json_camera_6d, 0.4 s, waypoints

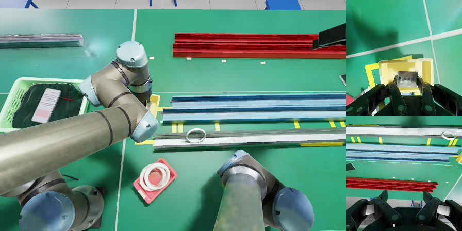R 379 -170 407, 0 -14 99, -100 4 0, 88. L -116 -41 729, -2 37 93, 21 -90 37, 49. Camera 747, 2 -38 -93
{"right": {"position": [0.379, -0.170, 0.407], "rotation": [0.043, 0.989, 0.138, -0.999, 0.043, 0.004], "gripper": 0.088}, "left": {"position": [-0.116, -0.041, 0.729], "rotation": [-0.977, -0.202, 0.060, 0.210, -0.905, 0.370], "gripper": 0.049}}

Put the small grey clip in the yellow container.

{"right": {"position": [0.379, -0.170, 0.407], "rotation": [0.043, 0.989, 0.138, -0.999, 0.043, 0.004], "gripper": 0.088}, "left": {"position": [-0.116, -0.032, 0.754], "rotation": [-0.978, -0.201, 0.060, 0.209, -0.904, 0.372], "gripper": 0.009}}
